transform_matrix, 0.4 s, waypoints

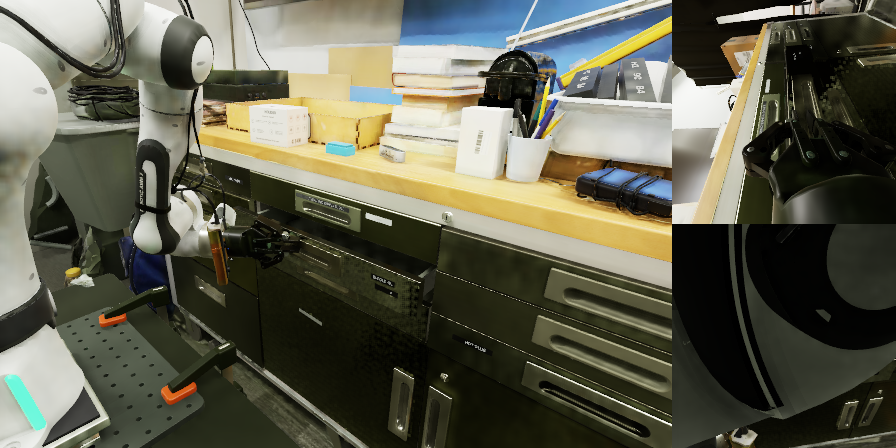R 529 137 152, 55 -83 3, 9 2 -100, 22. Camera 6 -491 535, 67 64 -38, 69 -72 1
matrix: -0.829 0.090 0.552 0.529 -0.553 0.023 -0.833 0.137 -0.087 -0.996 0.031 0.152; gripper: 0.022

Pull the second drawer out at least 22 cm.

matrix: -0.826 0.105 0.554 0.503 -0.556 0.007 -0.831 0.137 -0.091 -0.994 0.052 0.154; gripper: 0.000
